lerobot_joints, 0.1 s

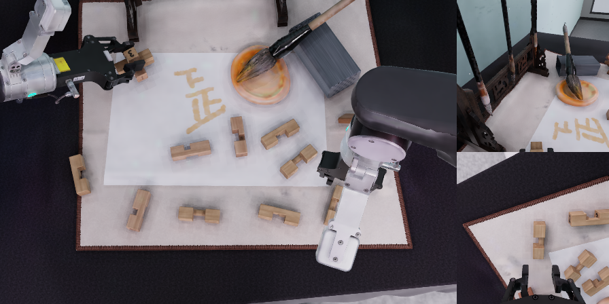R joints 89 43 -111 -106 -9 -5 68, 350 -162 68, -1 -1 -100, 35 93 -1, 33. L joints -57 40 79 -51 -54 -5 -44, 570 158 58, 41 -77 -50, -88 -47 0, 31. Camera 143 -5 860, 31 1 -95, -3 -100 -2
{"right_j1.pos": 89.3, "right_j2.pos": 43.4, "right_j3.pos": -110.6, "right_j4.pos": -105.9, "right_j5.pos": -9.1, "right_j6.pos": -5.1, "right_j7.pos": 68.3, "right_grip.pos": 47, "left_j1.pos": -56.7, "left_j2.pos": 40.3, "left_j3.pos": 79.2, "left_j4.pos": -50.7, "left_j5.pos": -54.5, "left_j6.pos": -5.1, "left_j7.pos": -44.4, "left_grip.pos": 44}

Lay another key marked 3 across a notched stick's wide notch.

{"right_j1.pos": 89.3, "right_j2.pos": 43.4, "right_j3.pos": -110.6, "right_j4.pos": -105.9, "right_j5.pos": -9.1, "right_j6.pos": -5.1, "right_j7.pos": 68.3, "right_grip.pos": 45, "left_j1.pos": -56.7, "left_j2.pos": 41.7, "left_j3.pos": 79.1, "left_j4.pos": -52.1, "left_j5.pos": -54.5, "left_j6.pos": -5.2, "left_j7.pos": -44.4, "left_grip.pos": 45}
